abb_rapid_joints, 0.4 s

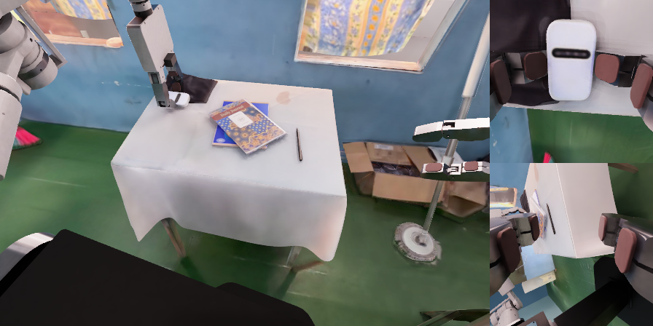R joints 37 87 -110 -70 73 -79 148, 548 -260 99, 22 79 -57, -15 -55 -82, 101. L joints -21 65 10 -45 -105 98 59, 651 484 6, 7 -4 -100, -98 -17 -6, 36. Torso joints 0. Base. Head 19 50. Camera 59 19 503, 61 21 -76, 32 -95 0
T_ROB_R: MoveAbsJ [36.7,86.8,-110.3,-69.7,72.7,-79.4,148.4], vmax, fine, tool0;
T_ROB_R: g_MoveTo 100.8;
T_ROB_L: MoveAbsJ [-20.9,64.7,10.1,-45.0,-105.1,98.4,58.7], vmax, fine, tool0;
T_ROB_L: g_MoveTo 36.1;
Set_torso [0.1];
Set_base [0.0,0.0,0.0];
Set_head [18.5,49.7];

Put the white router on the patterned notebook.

T_ROB_L: MoveAbsJ [-22.5,66.4,10.2,-41.6,-105.5,100.3,60.3], vmax, fine, tool0;
T_ROB_L: g_MoveTo 24.6;
Set_head [18.4,49.7];
